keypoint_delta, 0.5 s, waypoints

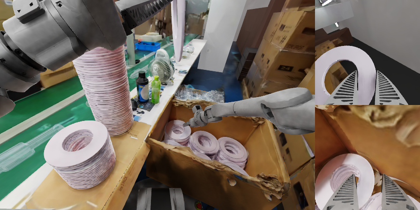R 252 693 693, -13 82 56, 98 2 20, 75. L 25 -55 282, 82 -41 39, -6 -75 -66, 52. Base. Camera 543, 1 59 81, 100 -2 0

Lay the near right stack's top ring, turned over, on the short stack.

R500500500496500499504500501 L519536439539567435529520445 B500500500
